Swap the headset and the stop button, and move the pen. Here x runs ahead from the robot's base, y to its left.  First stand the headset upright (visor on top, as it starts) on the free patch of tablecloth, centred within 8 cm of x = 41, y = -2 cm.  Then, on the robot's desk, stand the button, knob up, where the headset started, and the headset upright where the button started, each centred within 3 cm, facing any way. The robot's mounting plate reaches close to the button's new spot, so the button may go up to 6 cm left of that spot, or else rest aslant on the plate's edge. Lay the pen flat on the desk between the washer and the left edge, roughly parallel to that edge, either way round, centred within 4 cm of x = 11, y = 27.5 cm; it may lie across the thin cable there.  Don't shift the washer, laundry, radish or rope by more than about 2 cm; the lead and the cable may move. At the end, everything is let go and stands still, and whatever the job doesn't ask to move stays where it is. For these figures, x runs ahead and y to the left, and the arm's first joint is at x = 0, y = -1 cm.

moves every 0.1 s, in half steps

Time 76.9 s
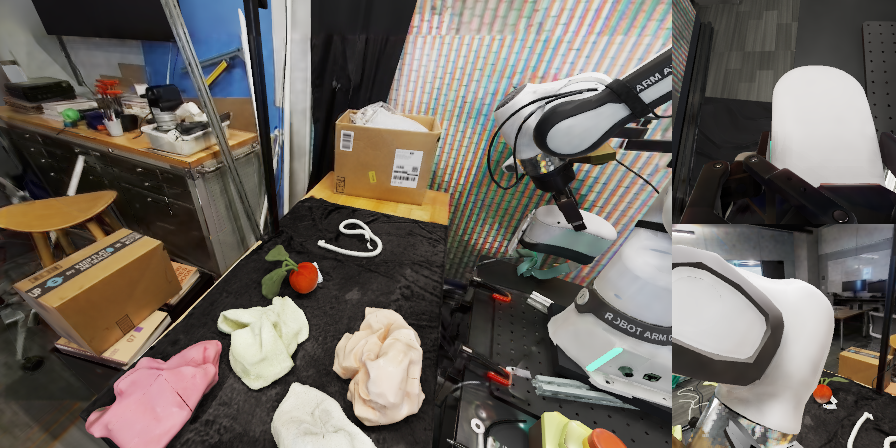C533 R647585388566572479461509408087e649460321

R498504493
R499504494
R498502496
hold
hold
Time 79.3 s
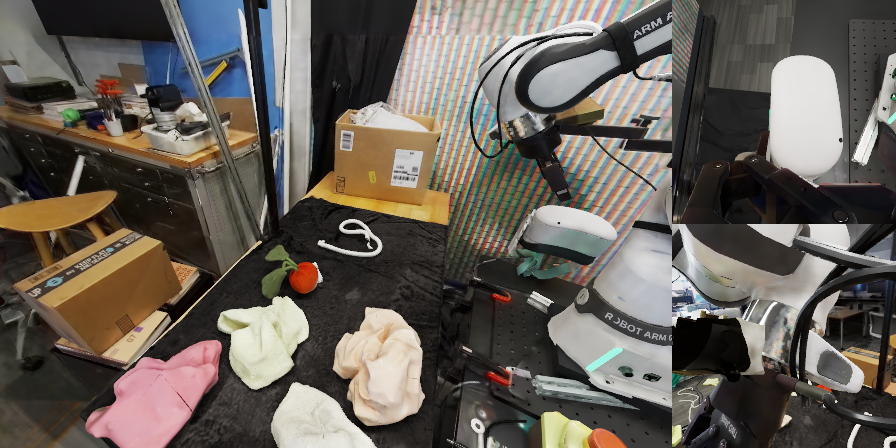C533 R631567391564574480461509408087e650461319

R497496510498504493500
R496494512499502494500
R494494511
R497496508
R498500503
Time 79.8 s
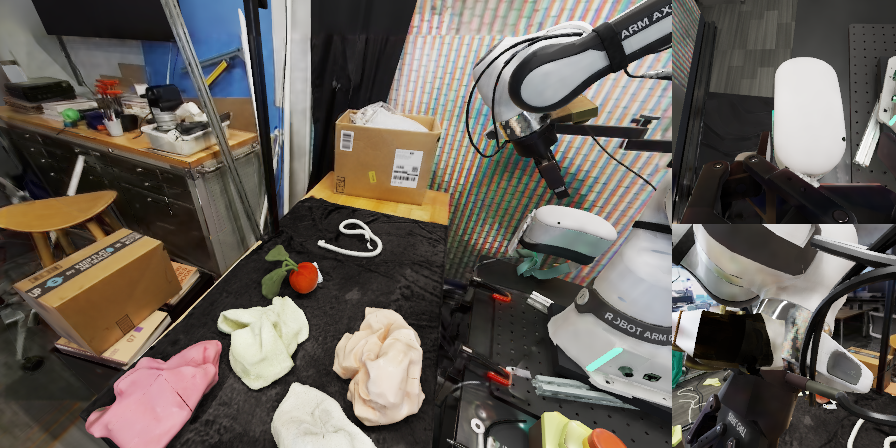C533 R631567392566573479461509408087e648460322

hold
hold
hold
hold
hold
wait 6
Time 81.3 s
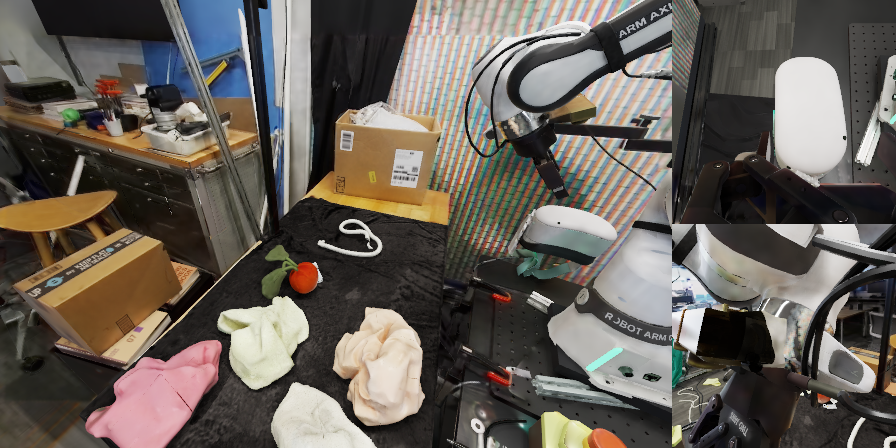C533 R631567392566573479460510409087e648460322

done
